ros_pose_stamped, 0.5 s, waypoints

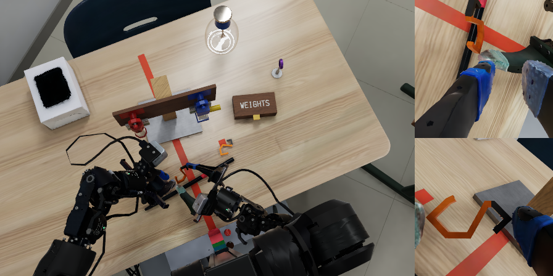R 234 17 90, 82 56 -12, 55 -71 44, 54. L 227 50 149, -10 -63 -77, -85 -35 39, 18. Camera 76 21 1105, 21 -9 -97, -39 -92 0
right_pose: {position: {x: 0.2335, y: 0.0166, z: 0.0905}, orientation: {x: -0.644, y: -0.380, z: -0.663, w: 0.046}}
right_gripper: {position: 0.0541}
left_pose: {position: {x: 0.2267, y: 0.0503, z: 0.1495}, orientation: {x: 0.812, y: -0.475, z: 0.124, w: 0.314}}
left_gripper: {position: 0.0183}

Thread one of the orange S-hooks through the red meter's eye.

right_pose: {position: {x: 0.2150, y: 0.0219, z: 0.1011}, orientation: {x: -0.515, y: -0.463, z: -0.720, w: 0.049}}
right_gripper: {position: 0.0414}
left_pose: {position: {x: 0.2265, y: 0.0508, z: 0.1481}, orientation: {x: 0.813, y: -0.476, z: 0.122, w: 0.313}}
left_gripper: {position: 0.0176}
